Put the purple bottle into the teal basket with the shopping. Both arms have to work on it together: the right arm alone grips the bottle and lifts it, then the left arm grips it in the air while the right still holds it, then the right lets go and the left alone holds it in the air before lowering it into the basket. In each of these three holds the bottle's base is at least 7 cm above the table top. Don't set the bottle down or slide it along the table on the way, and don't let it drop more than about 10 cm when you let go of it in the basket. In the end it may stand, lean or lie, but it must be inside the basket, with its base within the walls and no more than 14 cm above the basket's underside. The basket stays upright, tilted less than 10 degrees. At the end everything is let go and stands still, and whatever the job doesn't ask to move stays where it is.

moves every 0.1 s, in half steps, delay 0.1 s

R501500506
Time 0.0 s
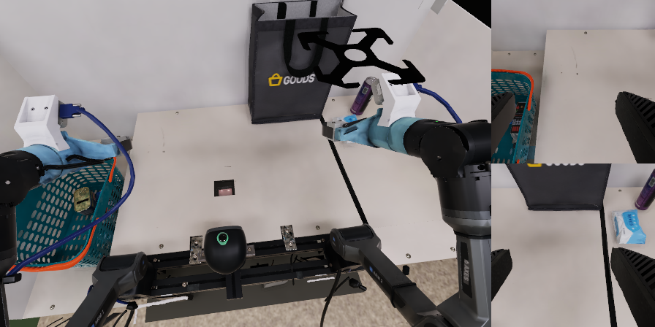C557 R558598339488565575599502513094 L419599327493565575599499510094

R504500521502502500500
R507502545504506500500
R511502574506508499500
R516504601508512499500
R530510620510518499500
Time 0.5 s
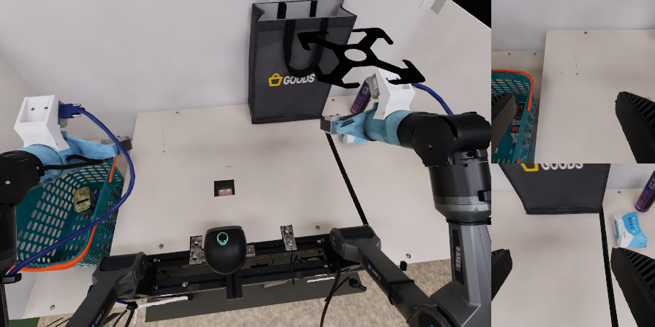C557 R559599346489565576599503511094 L419599327493565575599499510094

R542516636512520499500
R555524646514522498500
R565532649516524498500
R575542648517524496500
R587552643517524496500
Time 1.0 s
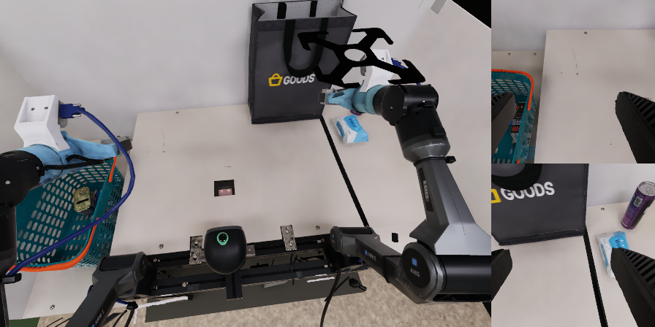C557 R567607374501561579600503497094 L419599327493565575599499510094

R597558635519524496500
R604566623519522494500
R606570609517522494500
R606572593517520494500
R604572577517520494500
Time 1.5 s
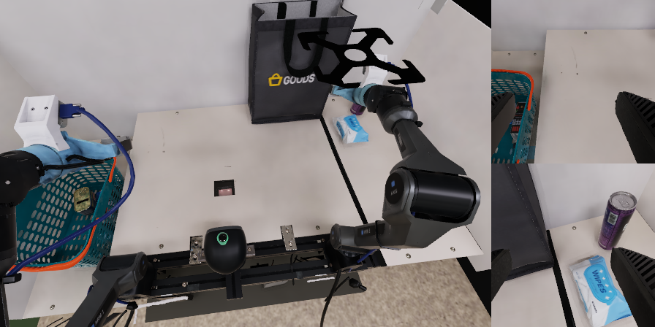C557 R584622398514556582598502482094 L419599327493565575599499510094

R601570563517518494500
R593564547515516494500
R582556536513514493500
R568544524513512493500
R552530516511508495500
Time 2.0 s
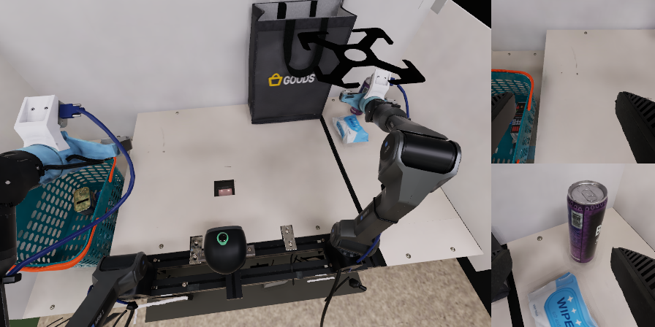C557 R604641410526550583595501469094 L419599327493565575599499510094

R537516510509506495500
R523502507506502497500
R512494503506502497500
R508492503
R508492503
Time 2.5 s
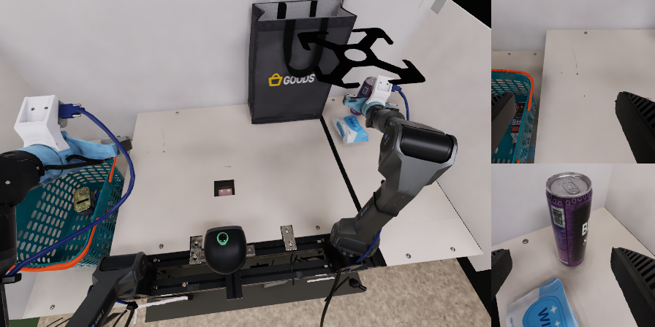C557 R609645412529547583594501466094 L419599327493565575599499510094

R506492503
R506494503
R506494503
R506494503
R506494503
R506494503
R506494503
R506494503
R506492503
R504494500
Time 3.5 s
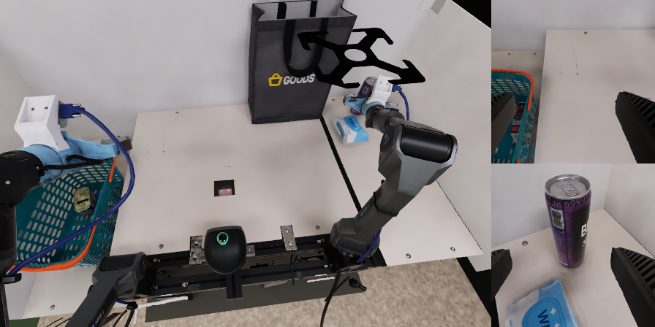C557 R610644412530546584594501466094 L419599327493565575599499510094

R504498500
R504498498
R504498498
R504498498
R504498500
R504498500
R504498500
R504496500
R504496500
R504496500
R510506513
R517518528
R526526549
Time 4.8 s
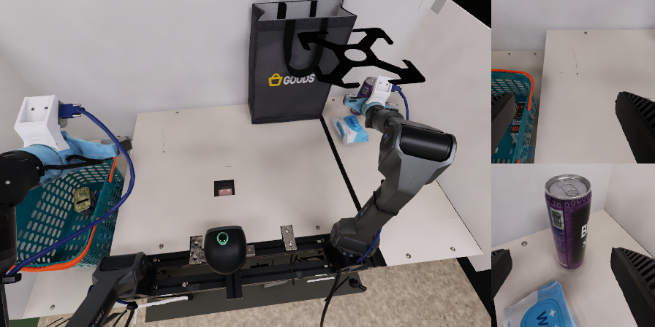C557 R610646413530546584594501466094 L419599327493565575599499510094

R531528564
R530524566
R527518562
R524510551
R521506543
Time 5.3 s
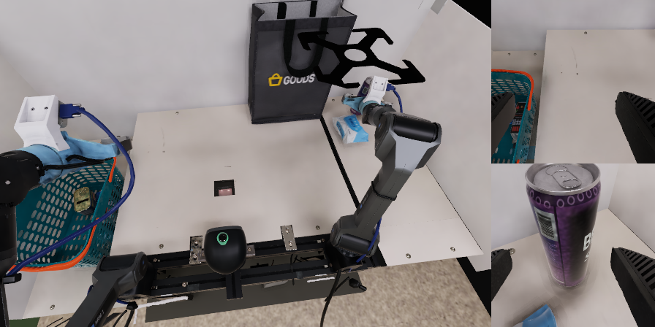C557 R615654424530547583594500466094 L419599327493565575599499510094

R518502534
R515502528
R512500522
R510500515
R510500515
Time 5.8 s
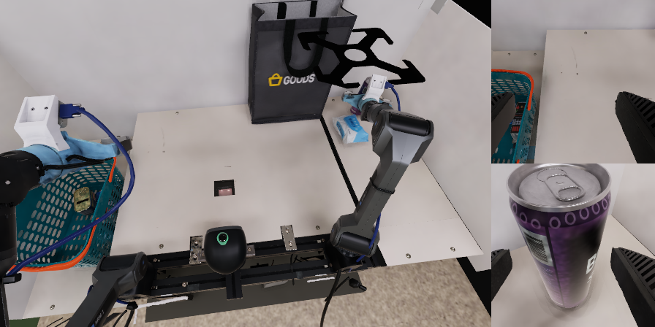C557 R617657431530545584594500466094 L419599327493565575599499510094

R510502515
R510502515
R510502513
R507500509498502500460
R506496503498502500460
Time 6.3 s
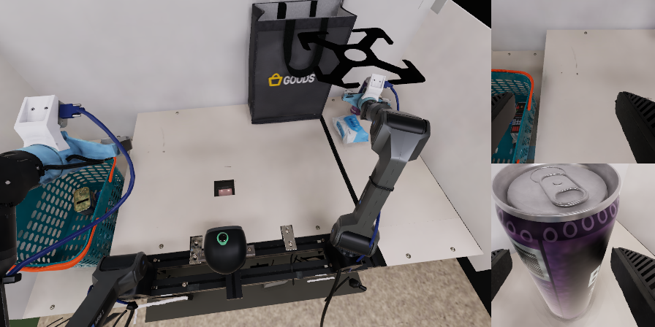C557 R618658433530545584594500466086 L419599327493565575599499510094

R504494500500500500460
R502494502500500500460
R500494502500500500460
R502494502500500500460
R500494502500500500460
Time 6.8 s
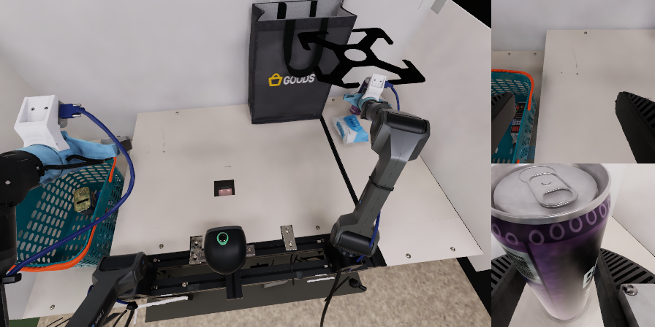C557 R619658433531546584594501465056 L419599327493565575599499510094

R500494502
R502494502
R500494502
R500494502
R500494502
R500494502
R500494502
R500494502
R500494502
R500494502
R500494502
R500496502
R500496502
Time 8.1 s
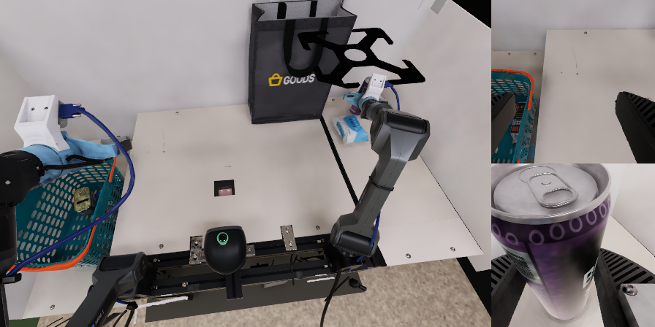C557 R619658434531546583594501465056 L419599327493565575599499510094

R501470506508498497490 L504500502500504502500
R505446513517498494490 L508502503500506502500
R504418515521500492490 L511502505500510504500
R506390515525500491490 L515502506498512504500
R508376515527500489490 L517502506500512504500
R506354515529500489490 L521502509500514504500
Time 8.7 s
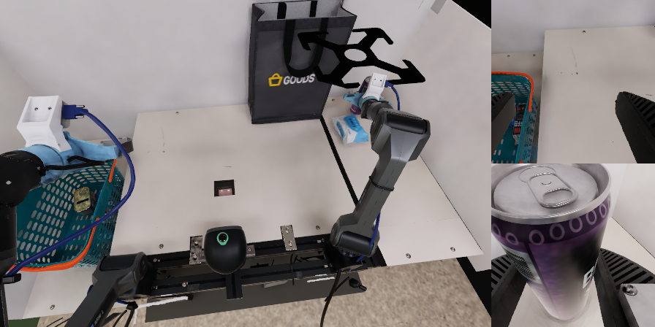C557 R619657434531545584594501465056 L420599327494565575600502506094

R507340513529500489490 L521504511498514504500
R505342511529500489490 L517504510497512506500
R498342498529500489490 L519504512497516508500
R492346483527498489490 L523504513499518510500
R492374485523498491490 L517502512499514508500
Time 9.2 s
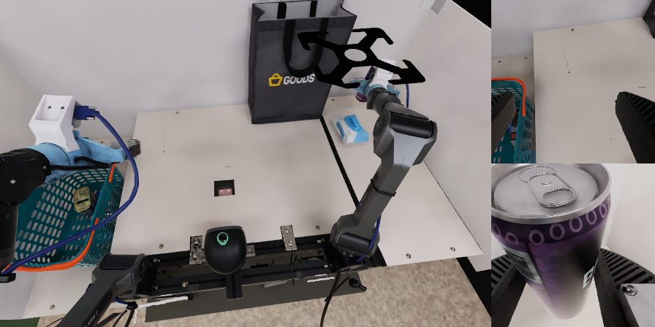C557 R619640434532537587594501466056 L424600328500566575600505496094

R483384476523498491490 L523502513499516508500
R474390465521496490490 L523502513499518510500
R461392455521494490490 L529502514501522510500
R453384454523494491490 L531502514501524510500
R445386453526490489490 L533502514501524510500
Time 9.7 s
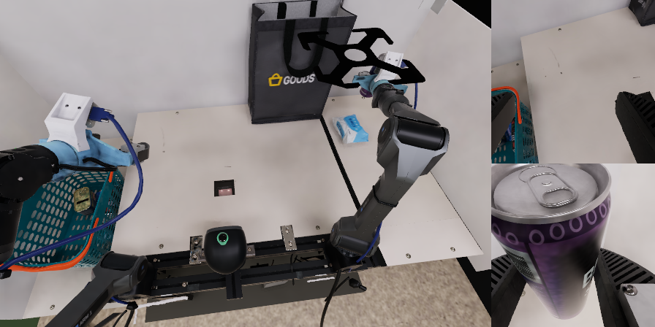C557 R615629426531534589594499467056 L429601329506568573598510483094

R437392452526488489490 L535504512501524510500
R433402454524486489490 L537504510501526510500
R431406455524486489490 L535504510501524510500
R427412457524484489490 L535506510501524512500
R424414459524482489490 L537506509501524510500
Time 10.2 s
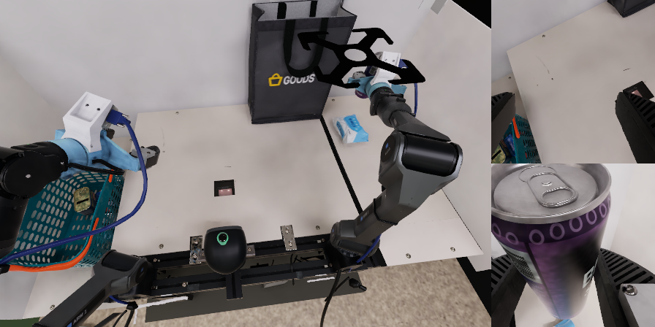C557 R603621415526531592596497473056 L435602330514568572592517466094

R420420460524480489490 L535506508501524510500
R418424462524478489490 L533504508501524512500
R416428464523478491490 L536504506501524512500
R414432463523476491490 L537504507501524510500
R414434465523476491490 L536502504503524510500
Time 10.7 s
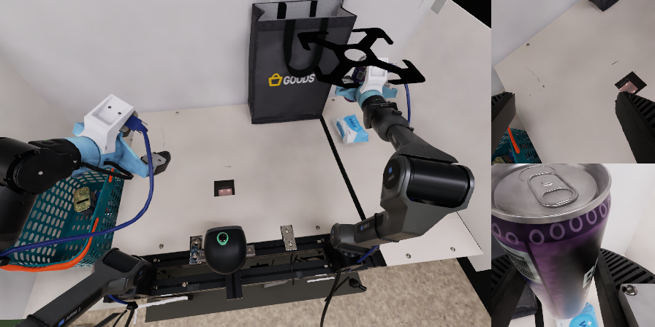C557 R590618407517528594598493484056 L442603330520570569585523452094

R412438465523474491490 L536500504503524510500
R411440467521472490490 L538500503503524508500
R409442467521472492490 L538500503505524509500
R407446467521470492490 L538498503505524509500
R407448467521470492490 L538500503505524511500
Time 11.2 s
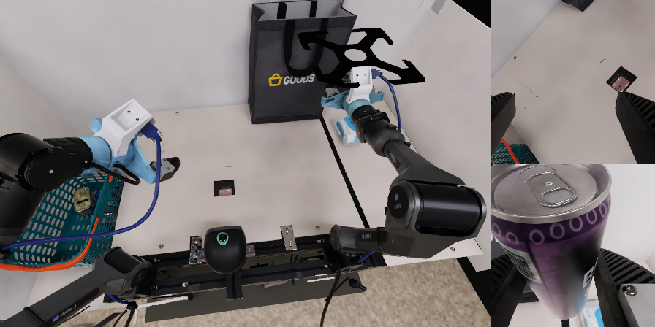C557 R573617398502526597599487501056 L449605330527571565572529437094

R408450465519470494490 L536502500505524511500
R406452464519468494490 L536500500505524509500
R406454462519468494490 L536498498505524509500
R406456462519466496490 L539500497505526509500
R406458460517466496490 L541500495505526509500
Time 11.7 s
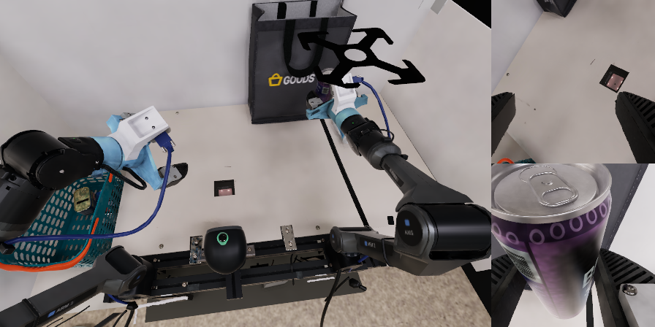C557 R557618391486525596596481519056 L455606328532572561558536427094

R406460459517466496490 L541498495505526509500
R405462456517466496490 L541498495505524507500
R407464455515464496490 L541498493505524507500
R407466453515464496490 L539498493505524507500
R407466451515464496490 L539498491505524507500
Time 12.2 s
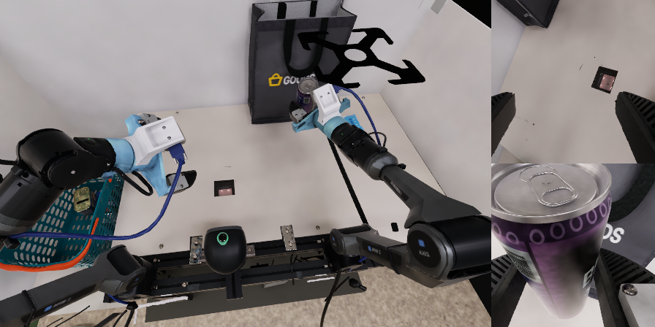C557 R541619383469526591589475538056 L463607326538574556542540419094

R407468449514464498490 L539496491505524507500
R410470447512464497490 L539496491507524507500
R412472443512462497490 L539496491507524507500
R414474441513462495490 L540496489507526507500
R417478438511462495490 L538496488507524507500
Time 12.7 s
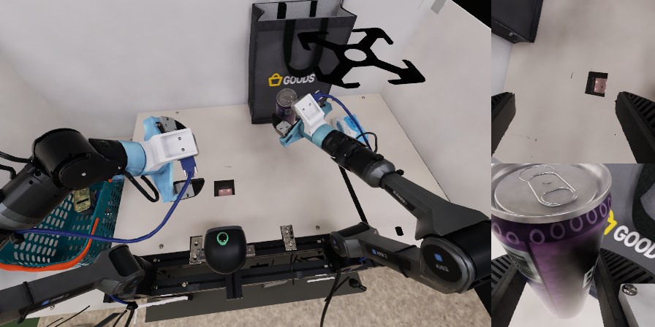C557 R526620374452527583577468555056 L469608323542575551525544414094

R417480436511462495490 L536496488507524505500
R419480434508462497490 L534496488505522505500
R422482432508462497490 L533498490505520505500
R426486429509462495490 L532496488506518503500
R428488427509462495490 L530496487504516502500
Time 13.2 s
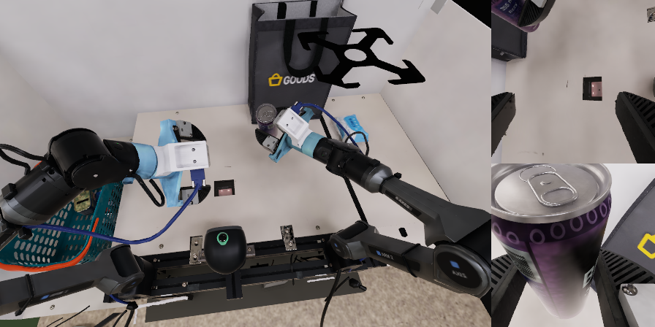C557 R511623363436531570559460571056 L475610320545576546508547412094

R431490423509464495490 L525496491504516502500
R435492424507464495490 L523496493504514502500
R441494422507464493490 L521496492504512502500
R447498425507466493490 L523494491504512500500
R453500426507468493490 L519494494504508500500
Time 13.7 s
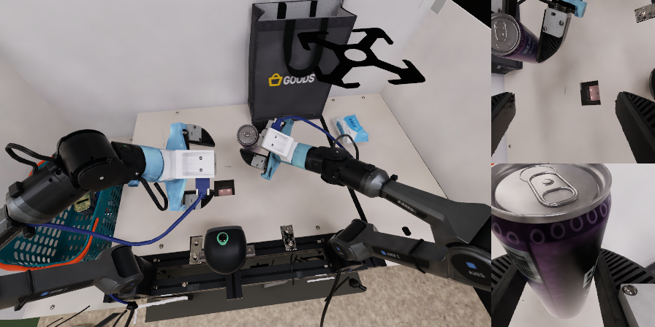C557 R499626349424536554536454581056 L479610318547577543499549413094

R458500432505470495490 L517494496502506498500
R468498446504476497490 L514494500502504498500
R475496455504482498490 L510494501
R480496463502484500490 L510494501
R483494470502488500490 L510494503
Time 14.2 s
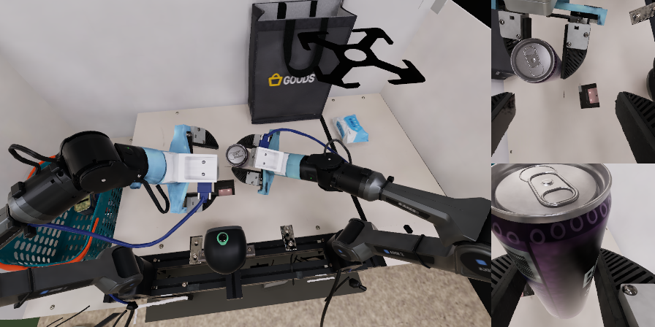C557 R492630338418540541518450585056 L480610317548577542495550413094

R487492474502488500490 L508494503
R488492480502492502490 L508494503
R490492481500492502490 L508494503
R490494479502492502490 L508494503
R490494479502492502490 L508494503
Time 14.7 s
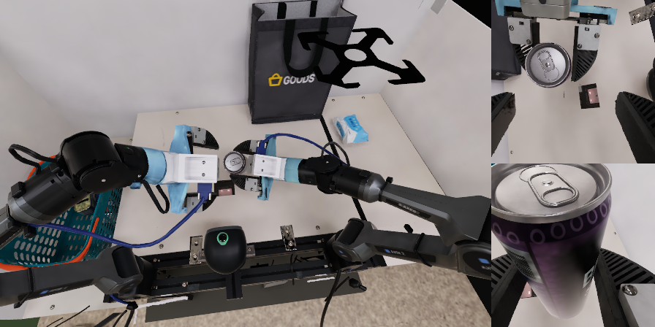C557 R491631334417541537513449585056 L480610317548577542495550413094

R490492481502492502490 L508494503
R492488487 L508494503
R493484491 L508494503
R493484493 L506494503
R495484495 L506494503
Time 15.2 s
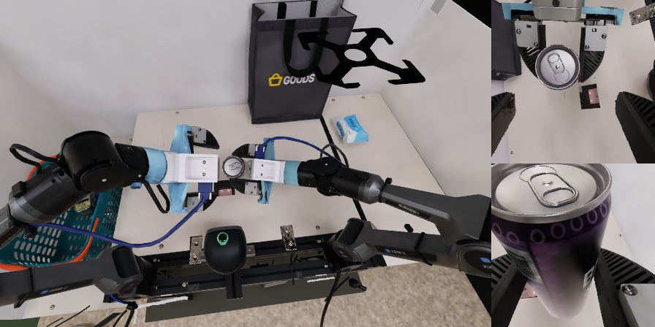C557 R490633332416542535510449586056 L480610317548577542495550413094

R495484495 L506494501
R495484495 L506494503
R495484495 L506496503
R495484495 L506496503
R495484495 L506496503
R495484495 L504496502
R495484495 L504496502
R495484495 L504496502
R494484497 L504496502
R496484498 L504496502
R496484498 L504496502
R494484497 L515508512
R495484495 L528518521
R494484497 L537534531500502498500
R496484498 L537542531
R496484498 L531540524
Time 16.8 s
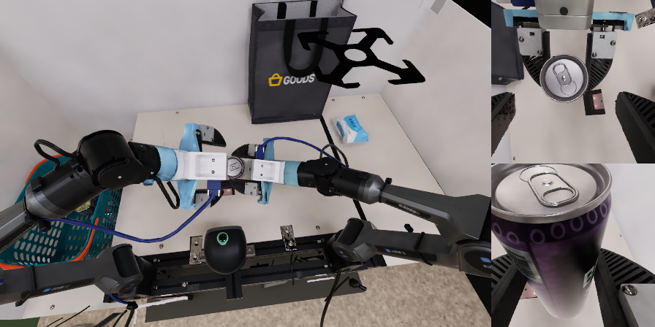C557 R490633332416542534509449586056 L484612319549576542495551414094

R494484497 L528534517
R494484497 L522528515
R494484497 L519526512
R496484498 L515522510
R496484498 L511518507
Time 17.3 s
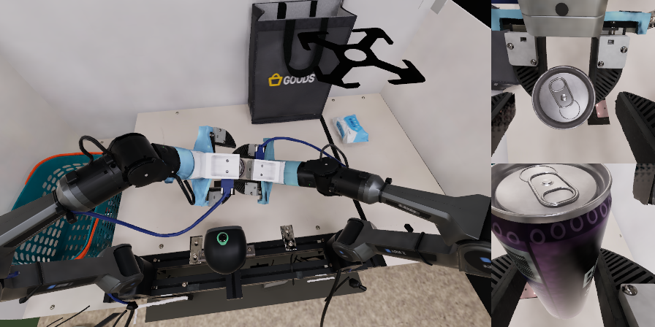C557 R490633332416542534509449586056 L489619324550576542494551414094

R494484497 L509516505
R495484495 L511516505
R494484497 L511518505
R496484498 L509516505
R496484498 L506512503496500498460
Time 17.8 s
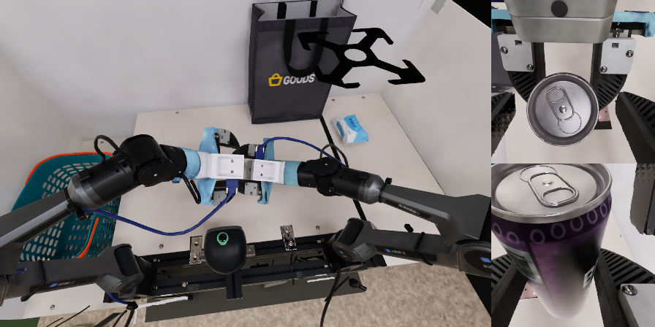C557 R490633332416542534509449586056 L491622325550576542493551415094

R494484497 L504508500496500498460
R494484497 L502506500496500498460
R496484498 L502506498496498498460
R496484498 L500506498498498498460
R494484497 L500506498496498500460
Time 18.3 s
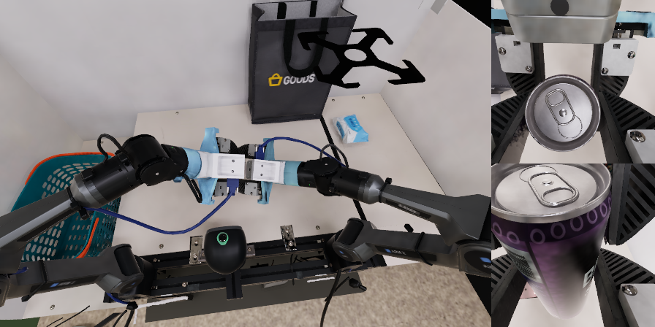C557 R490633332416542534509449586056 L492622326550576541493551414056

R495484495 L500506500496498500460
R494484497 L500506500
R494484497 L500506498
R494484497 L500506498
R494484497 L500506498
R494484497 L500506498
R494484497 L500506498
R494484497 L500504498
R494484497 L500504498
R494484497 L500504498
R496484498 L500504500
R496484498 L500504500
R496486498 L500504498
R494484497 L500504498
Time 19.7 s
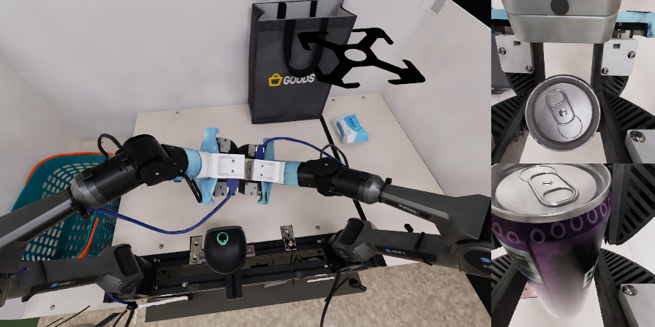C557 R490633332416542534509449586056 L492623326551576541493551414056

R496494498502498502539 L507488505503498492490
R496504498502498502539 L515470512510498487490
R496504498500498502532 L515472512509500489490
R502518498498500498511 L516460514512500487490
R517518508498506498500 L499454526512494485490
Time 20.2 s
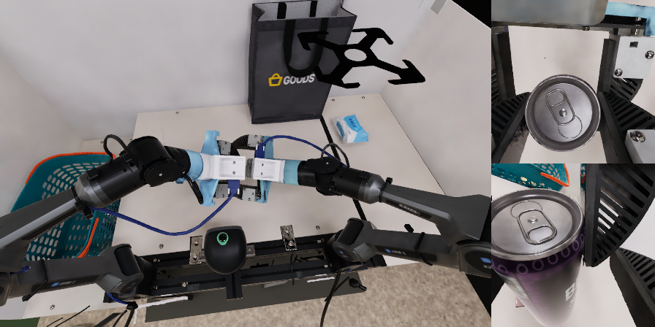C557 R489630332414538534511448585092 L492625326549577540494549413056

R532514520498510500500 L482454536512488487490
R547504530500516504500 L460454548510478487490
R558498539499522506500 L445452552510474487490
R557488541501524508500 L435452551510470487490
R554482541503524510500 L432454548510468487490
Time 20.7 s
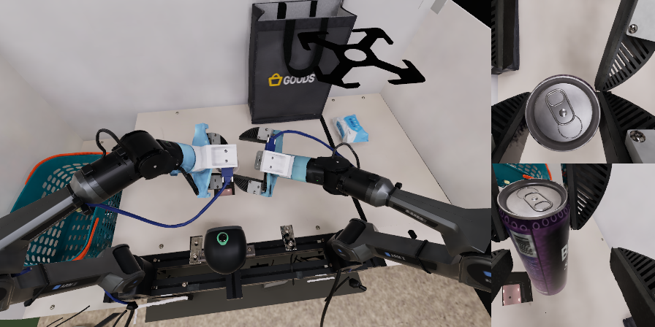C557 R495625337415532542521447582092 L484624332545577545506548413056

R548474538503522512500 L428456546508466487490
R544470536503520512500 L426456544510466487490
R540466533505520511500 L425454541509466489490
R537460531505518513500 L423454537509466489490
R531462528505516511500 L421454535509464489490
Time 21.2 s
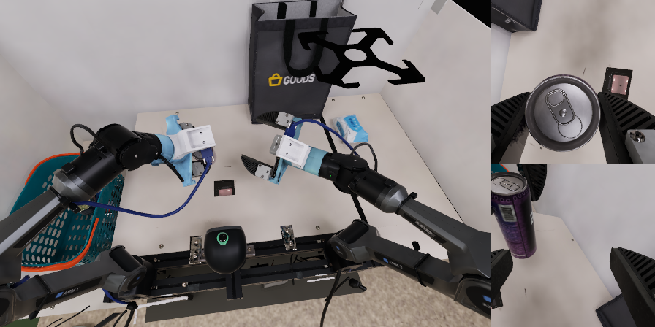C557 R503614344419519555539446575092 L469624340534578553528545416056

R529468526505514509500 L422454533511464489490
R522480519503512506500 L420454529512464487490
R518486514502510504500 L418454526511464489490
R515500512498506500500 L415456522511464489490
R513512512496506498500 L417456516511462491490
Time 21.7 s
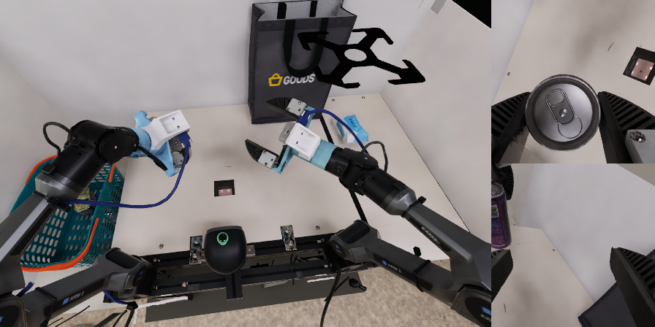C557 R506604347422509561548446569092 L451623345521578559552542425056

R509522509494504497500 L418456512513462492490
R505524505497504496500 L416456510513462492490
R505524505497504496500 L412456508513462493490
R505526505495504495500 L409458505513460493490
R507530507495504493500 L411458499513460493490
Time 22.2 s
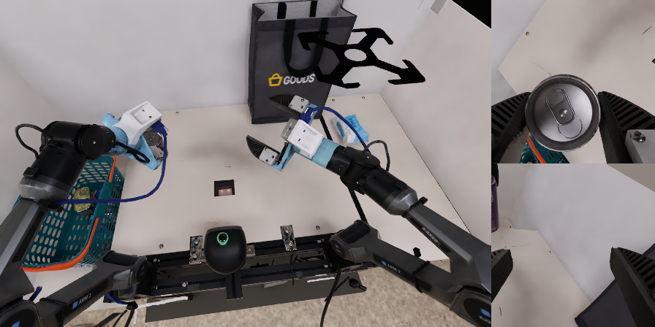C557 R507603348422507562550447568092 L434622346508579561572538442056

R507530507495504493500 L414456496515460494490
R507530507495504493500 L417456490515458494490
R505530507495504493500 L417458488515458494490
R505530507495504493500 L417460484515458494490
R507530507495504493500 L414460480515458496490
